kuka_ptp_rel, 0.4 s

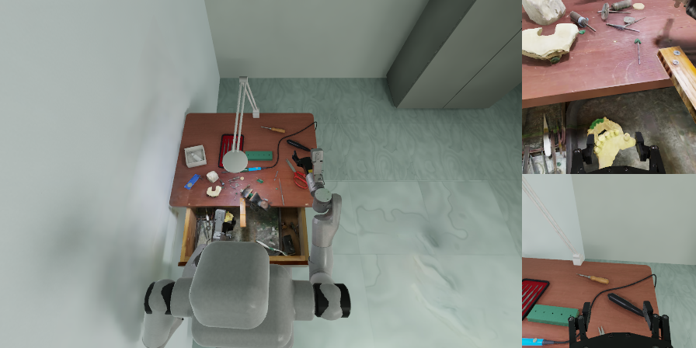R joints 11 8 2 -117 8 52 8, 563 -226 218, 96 15 -25, 16 -99 0, 70. L joints 29 19 25 -123 -21 34 30, 338 133 -60, 77 -9 -63, -11 -99 0, 55. Camera 25 -49 1140, 43 1 -90, 1 -100 -1

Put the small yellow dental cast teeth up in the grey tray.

L: PTP_REL {A1 -4.95, A2 -1.22, A3 4.33, A4 10.50, A5 1.08, A6 -2.76, A7 -3.75}
L: GRIP(15.0)
